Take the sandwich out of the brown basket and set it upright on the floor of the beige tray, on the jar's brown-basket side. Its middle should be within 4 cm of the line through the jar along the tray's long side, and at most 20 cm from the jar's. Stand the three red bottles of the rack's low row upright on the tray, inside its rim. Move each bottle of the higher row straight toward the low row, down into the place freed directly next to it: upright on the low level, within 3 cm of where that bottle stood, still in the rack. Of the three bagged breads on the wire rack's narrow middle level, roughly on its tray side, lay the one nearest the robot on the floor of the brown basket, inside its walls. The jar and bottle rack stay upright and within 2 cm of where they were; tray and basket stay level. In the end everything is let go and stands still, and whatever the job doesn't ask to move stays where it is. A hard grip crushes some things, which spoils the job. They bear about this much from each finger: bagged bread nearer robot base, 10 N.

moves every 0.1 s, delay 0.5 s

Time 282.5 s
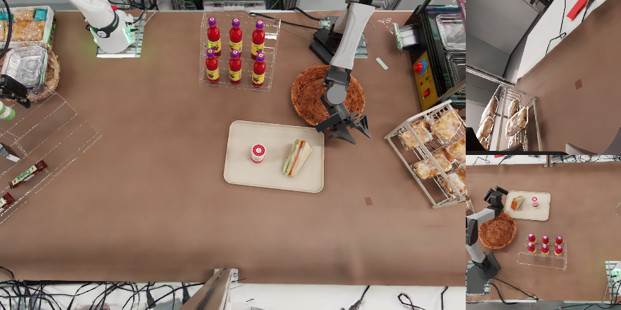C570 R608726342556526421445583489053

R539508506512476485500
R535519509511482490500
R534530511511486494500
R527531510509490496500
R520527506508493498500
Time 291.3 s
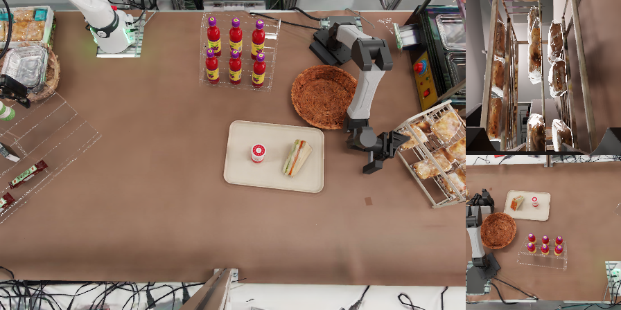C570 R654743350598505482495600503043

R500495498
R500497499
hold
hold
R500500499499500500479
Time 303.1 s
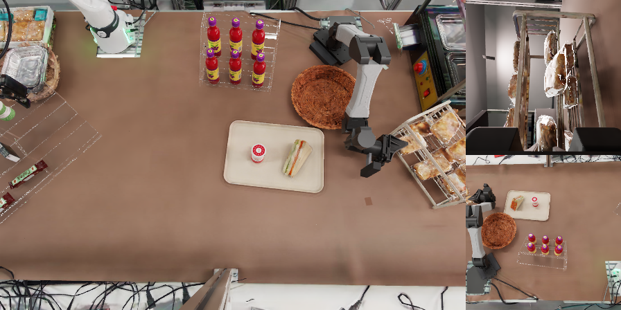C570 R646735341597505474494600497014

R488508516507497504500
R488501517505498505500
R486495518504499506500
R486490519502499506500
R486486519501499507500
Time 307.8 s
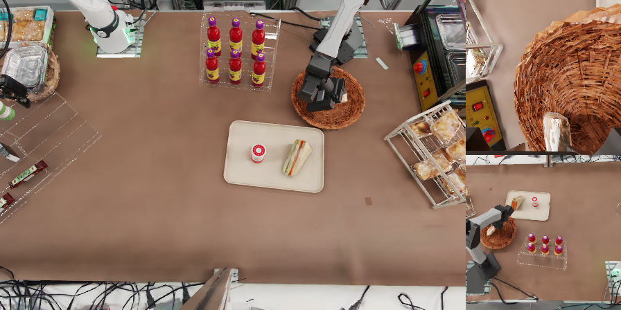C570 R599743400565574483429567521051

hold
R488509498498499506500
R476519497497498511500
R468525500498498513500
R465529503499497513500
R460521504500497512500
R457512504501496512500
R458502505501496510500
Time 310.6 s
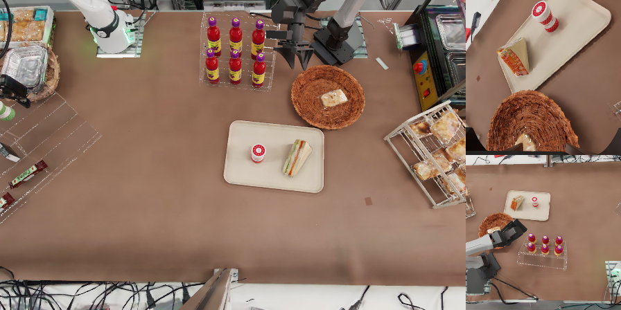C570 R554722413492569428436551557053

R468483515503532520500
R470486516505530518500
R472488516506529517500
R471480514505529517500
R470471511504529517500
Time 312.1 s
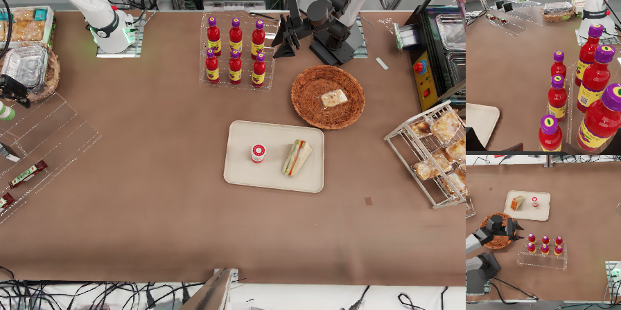C570 R529711424411545493496507600053

R503513504505499497500
R502510503504499498500
R502510502504499498500
R502510502504499498500
R502508501504499498500
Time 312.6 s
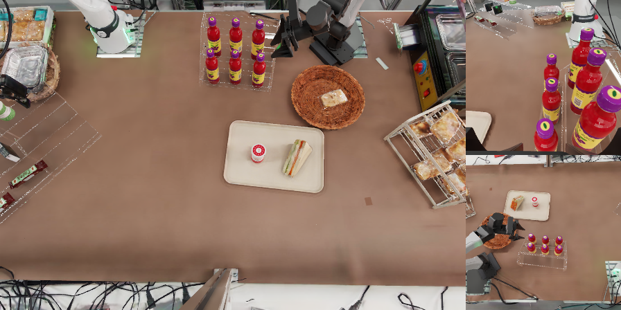C570 R528711425410545499501504600053

R501505501
R501503501
hold
hold
hold
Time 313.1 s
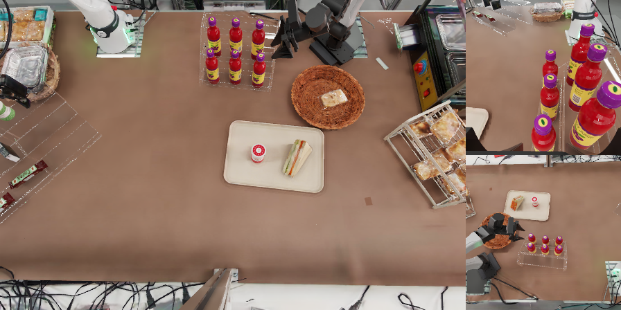C570 R529713426411546500501501600053

hold
hold
R491497495497500503500
R483494490494499505500
R476497489494499506500
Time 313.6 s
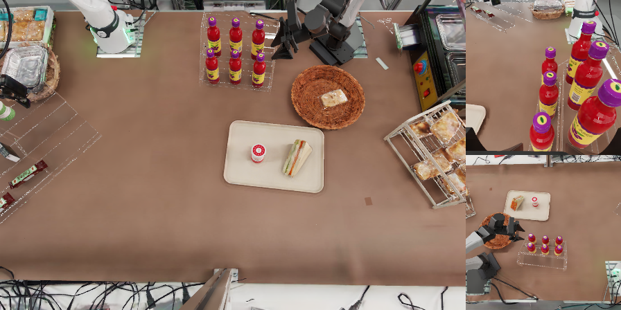C570 R529714426412547501500499600053

R472499489494498506500
R470501490494498505500
R470502491495498505500
R471497490494499505500
R473491489493499506500
R485497493496499503500
R494501498498499500500
R497499497
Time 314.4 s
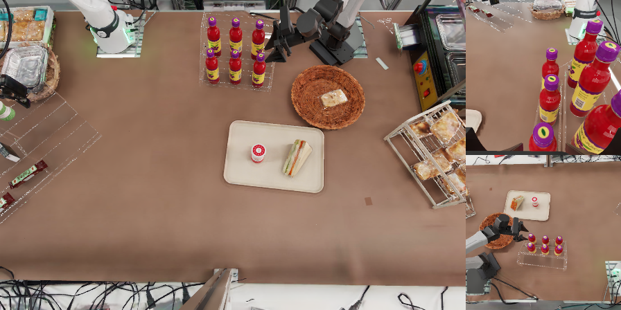C570 R523718426411546501501498600053

R496498497
R496498497
R496498497
R496498497
R496498497
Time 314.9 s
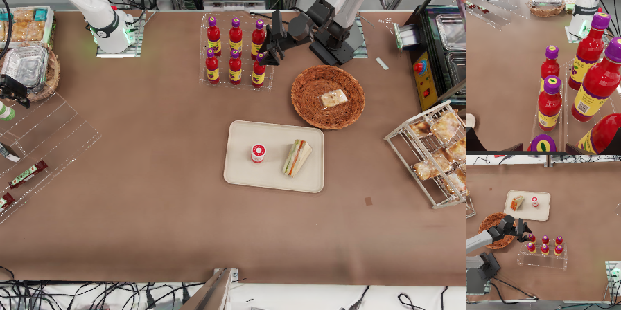C570 R518721426412547502501497600053

R497497497
R497497497
R497496497
R497496498
R497496498
R498496499
R499497499
R499498499
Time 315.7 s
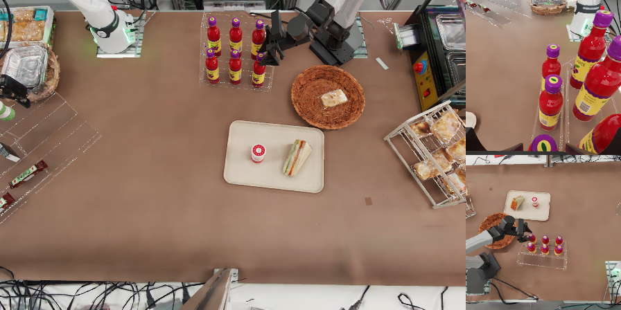C570 R518722425412548501500498600053

R499498500
hold
R500499500500500500460
R500499500500500500460
R500499500500500500461
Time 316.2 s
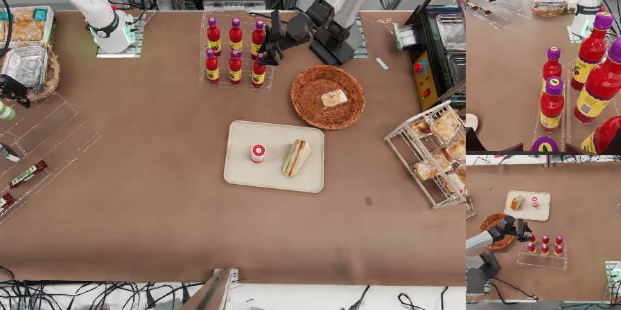C570 R518721425412547500500499600053

R500499500500500500475
R500499500500500500476
R500499500500500500476
hold
hold
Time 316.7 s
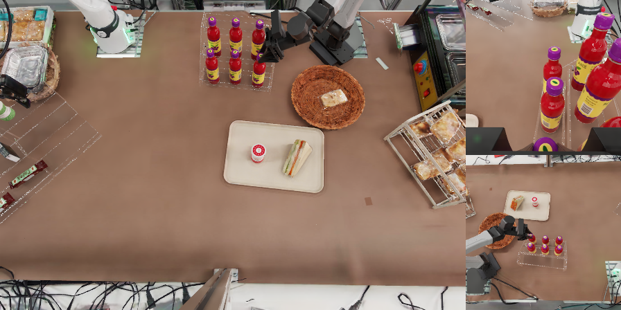C570 R518721425412547500500500600026

R498473499498500503490
R496448497495500507490
R497435498495500507490
R498429500495501507490
R500439497496503506490
R501452493496506504490
R504470473497506502490
R506483452498506501490
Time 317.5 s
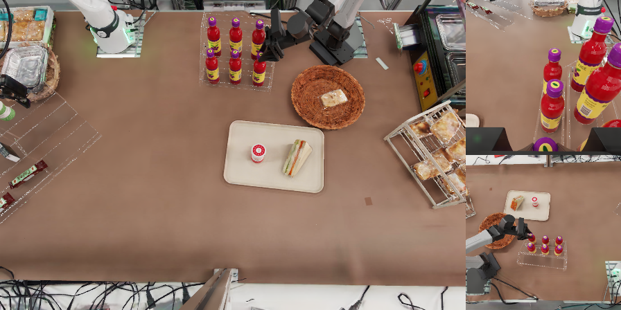C570 R517717424412547500500499600026

R518495435498503500490
R529498433498501500490
R538495437498501501490
R539490439498501502490
R538489439498501503490
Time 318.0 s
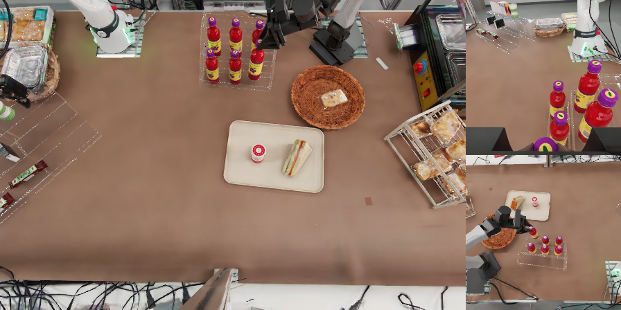C570 R515698418409542499502505600026

R537490439498501502490
R534492443498500503490
R531491446497500503490
R522506459496501504490
R514519469496502504490
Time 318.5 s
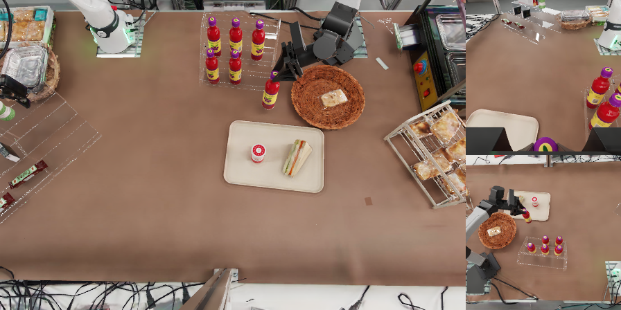C570 R528700386411545491493505600026

R505526486496503504490
R499526493496504504490
R498524497496504504490
R498519497496504504490
R498513496496504505490
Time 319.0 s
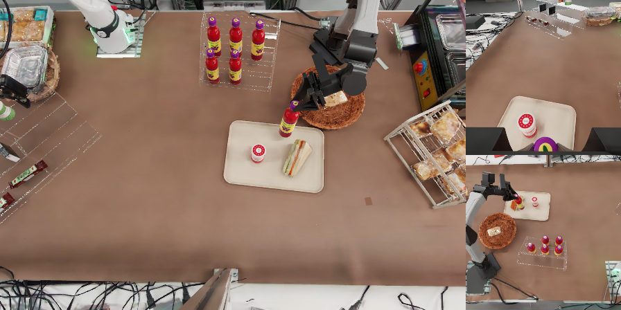C570 R542701361412545483485507599026

R499511496496504505490
R500515503502502502490
R501521511508501499490
R501517510507500499490
R501513509506500500490
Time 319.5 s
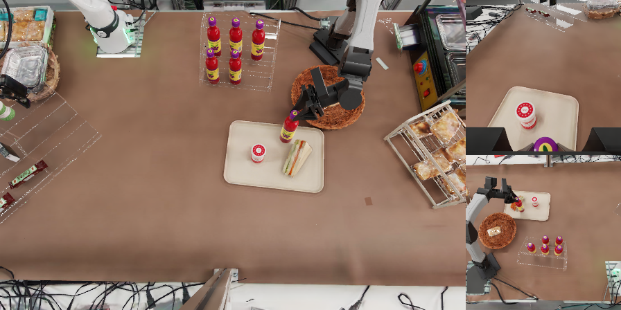C570 R543713359412546485485505599026

R502509507505500500490
R502506505504500500490
R502504504503500500490
R502504504503500501490
R501504504503501501490
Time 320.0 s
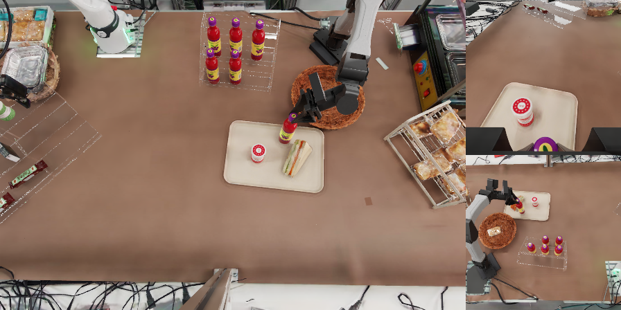C570 R543718360412546486486503599026

R501504505
R499502504
R499501503
R499500503
R499499502
hold
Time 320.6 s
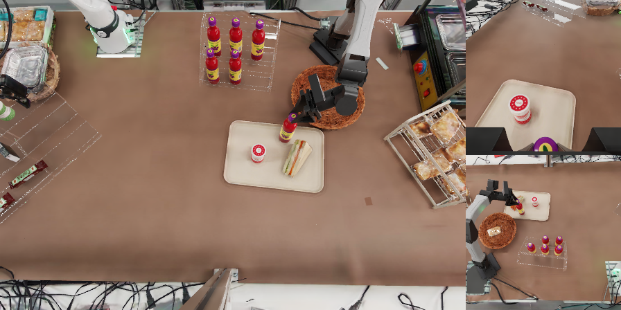C570 R543720361413547487486500599026

hold
hold
hold
hold
R501500499499499499529
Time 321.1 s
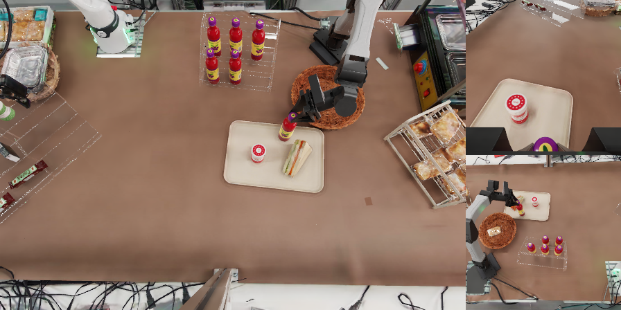C570 R543720362412547489486498599026

R501500499499500499529
R501500499499500499527
R501500499499499499507
hold
hold
R501501498
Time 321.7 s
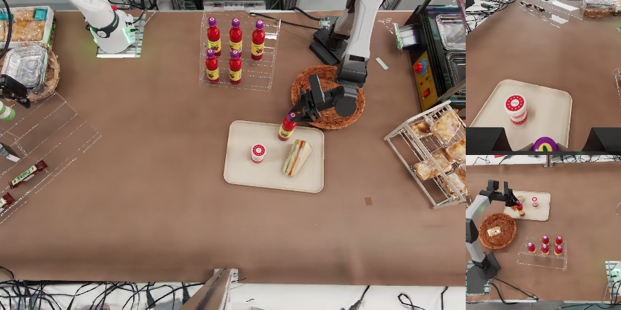C570 R543720362412546489487498599036

hold
R506480499496500501500
R510459499493502502500
R516447501492501503500
R521435502492499503500
R513448514493496502500
R504463526495493501500
R493475545498491501500
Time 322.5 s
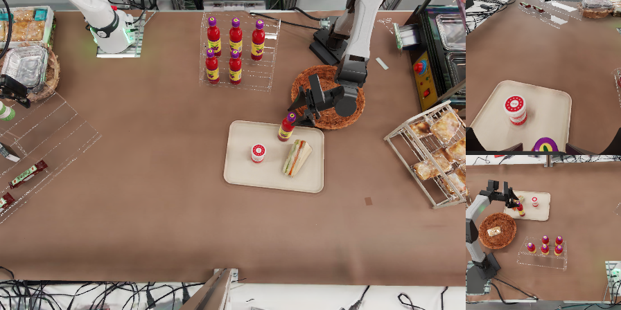C570 R543720362412546490487498599053

R487481553500489502500
R482480559499487502500
R482476561498485503500
R483474563498483503500
R483474565498482504500
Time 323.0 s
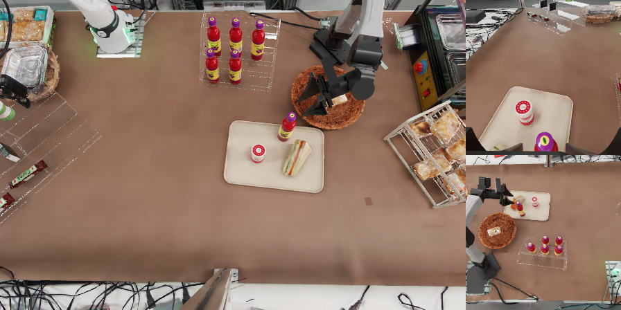C570 R549706366412544483483504598053

R484477562499482504500
R486481560501481504500
R492489554503481502500
R497497550505482499500
R499497543504482499500
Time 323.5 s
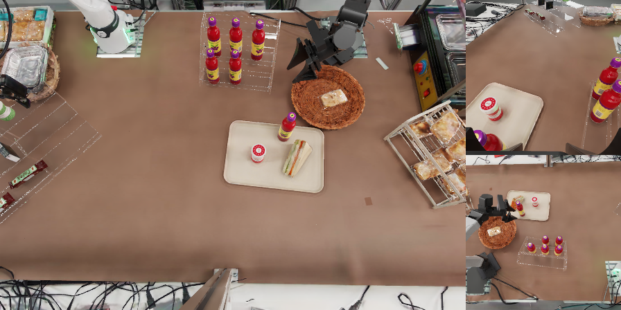C570 R541703397415546475473502596053

R500497539504482499500
R499488536504484501500
R498479534503485504500
R497482529503487502500
R494484526502489502500
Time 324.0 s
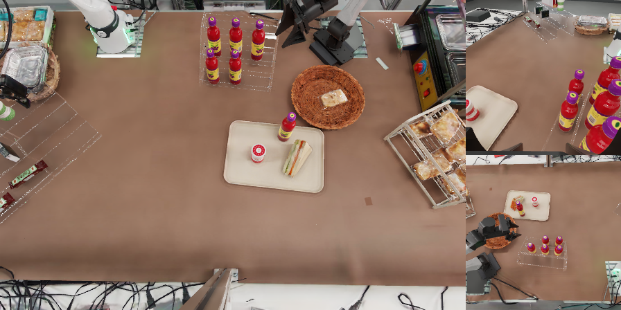C570 R533696426416543468465502594053

R495485518502492502500
R495489514502495501500
R501504506501496497500
R505517502501496494500
R506516499501497494500
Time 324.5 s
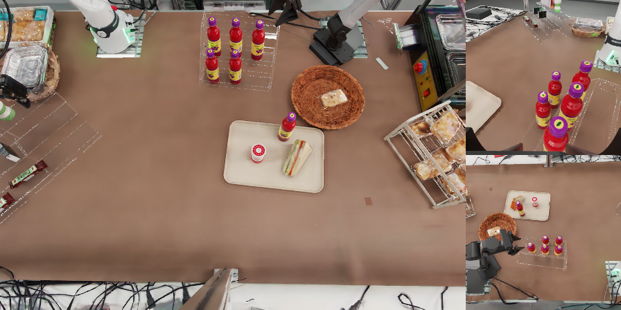C570 R528693445417543463460500591053

R505516499501497494500
R504512500501498495500
R503510500501498496500
R503509501501499496500
R503509501501499496500
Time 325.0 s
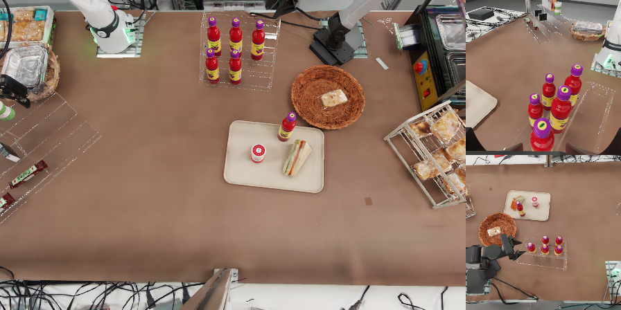C570 R526692450418543461457500590053

R503508501501499497500
R503506501
R502503500
hold
hold
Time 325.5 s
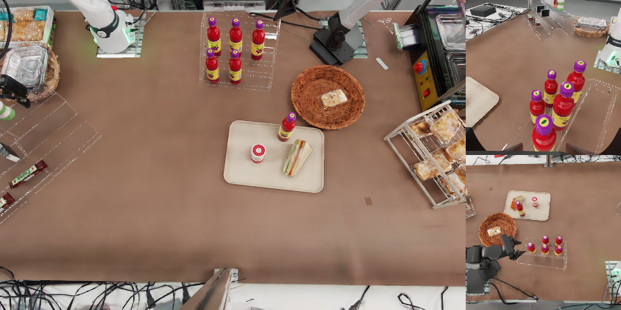C570 R526694450420545460456500590053

R499498500
R500498500
R500498500
hold
R499498500
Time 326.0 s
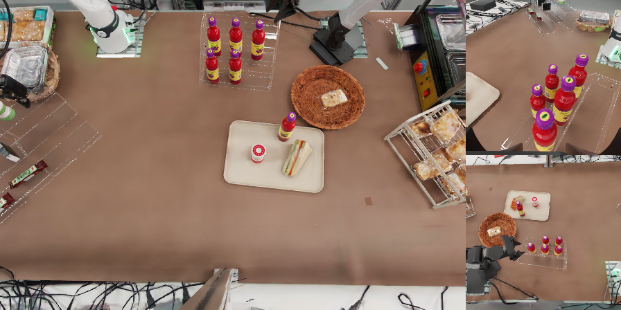C570 R527696450421547460455501589053

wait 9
R486495497499502504500
R473491495499504508500
R464496491499505508500
R461502488499504506500
R467507488498504504500
R472510490499504502500
R486511494500502499500
R496512498500500497500
R500509500
R501507500
R501507498
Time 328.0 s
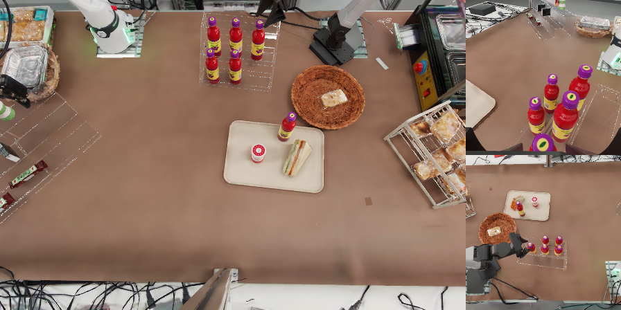C570 R517698446420545460455500589053

R501506499
R500505499
R500505499
R500505499
R500504499
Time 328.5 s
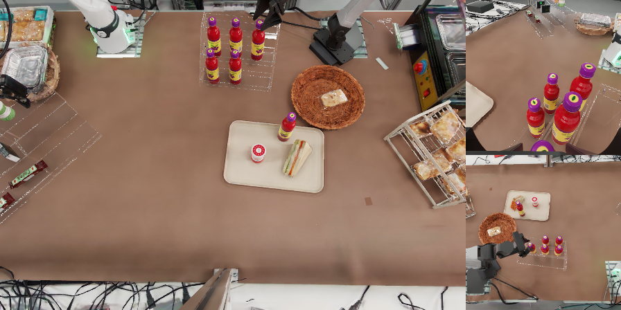C570 R516701445420546460455500590053

R500503499
hold
hold
hold
hold
R499499500500500500460
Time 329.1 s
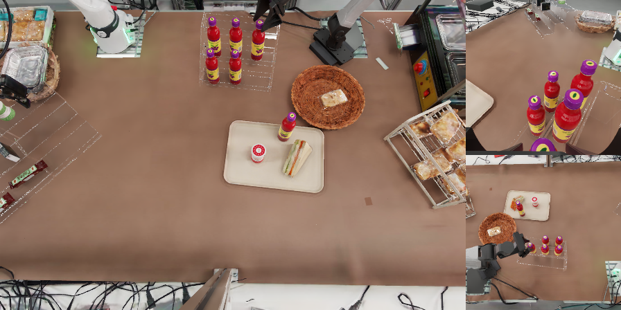C570 R516702445421547460455500590053

R499499500500500500460
R499499500500500500460
R499498500500500500475
R499498500501500500476
R499498500501500500476
R499498501
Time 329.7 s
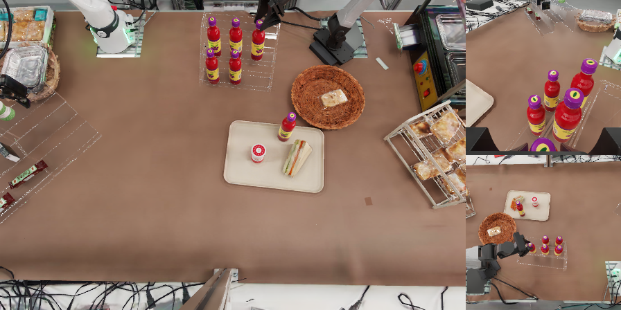C570 R516702445421547460455501590033

R499498501
R499476501500500503490
R498454501500500506490
R499443501500501507490
R499435501499501508490
R498442499499504508490
R498454497498507505490
R497465479497508506490
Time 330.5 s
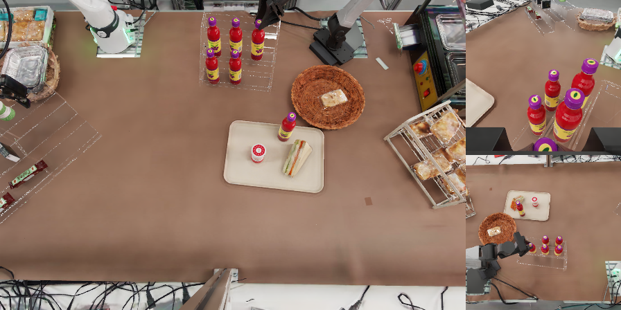C570 R516702445422548460455502589025

R495469463495508508490
R496472449494505509490
R495470446493505510490
R493483457493504510490
R492496467494503509490
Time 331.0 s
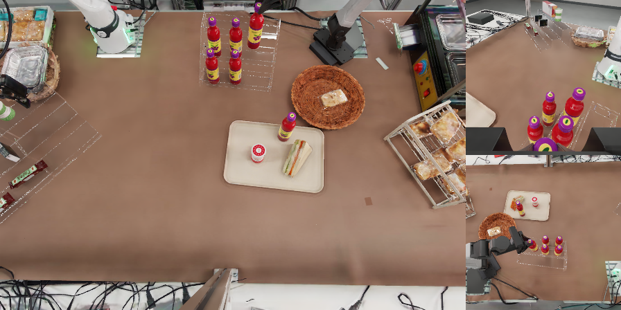C570 R514683444418543462457499591025

R492505487494502511490
R494514500495500512490
R496522509496500511490
R497516514495500513490
R494501512494500515490
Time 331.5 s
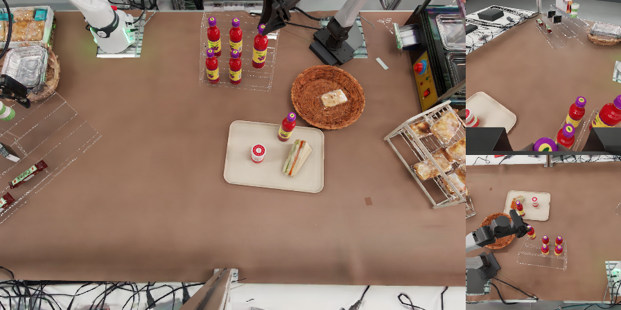C570 R517686422421545458454501589025

R492493506493500517490
R490494498494499515490
R490500496495498512490
R491498496496498511490
R492496496496498510490
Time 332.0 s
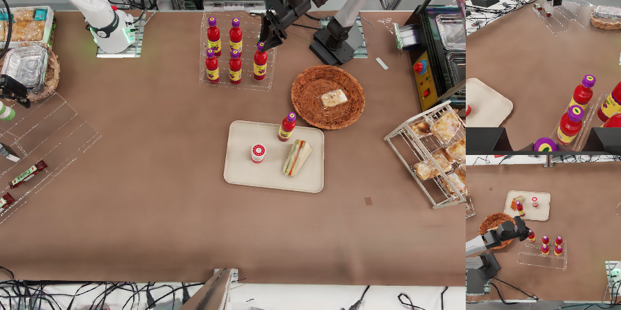C570 R518707424422549461456501590025

R492494497497499509490
R492493497497499509490
R497501500499499504490
R503510502501499499490
R503507502
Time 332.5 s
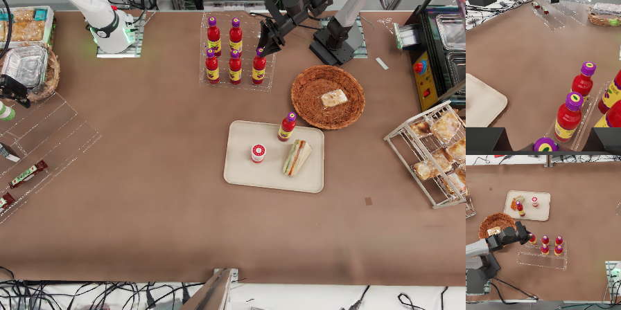C570 R518716425421547461456501590025

R502503502
R501499502
R501499501
R501499501
R501499501
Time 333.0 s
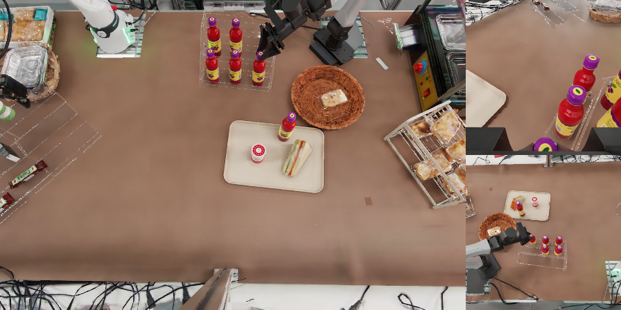C570 R518721425421548461456501590025

R501499501
R501499501
R502500501
R502500501
R501500501
R501499501
hold
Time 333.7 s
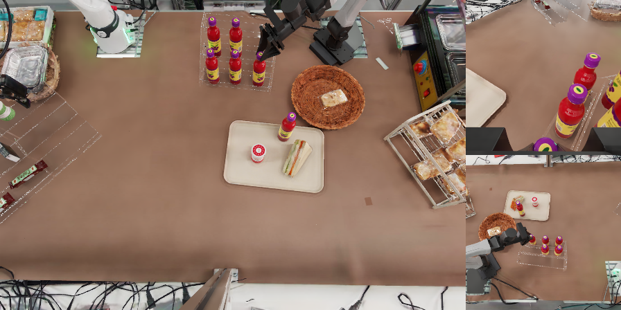C570 R518721425422548461456501590025

R500500501501500500529
R500500501500500500529
R500499501500500500528
R500500501500500500507
hold
hold
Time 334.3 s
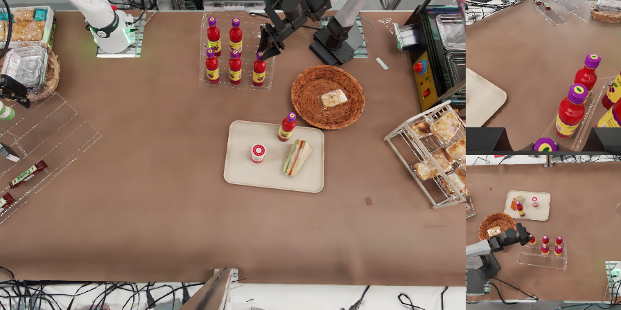C570 R518721425422547460455501589026

hold
hold
hold
R500478500499501502500
R499457500498501505500
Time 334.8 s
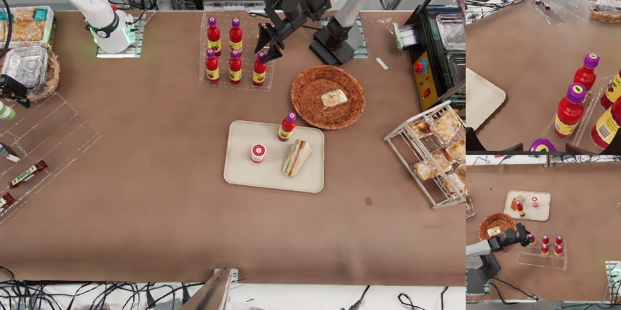C570 R518721426421548460455500589053

R496448502497506505500
R492443504496511506500
R484461505495520506500
R478482505494527504500
R477498505494532501500
R473501505493537502500
R474502506495539502500
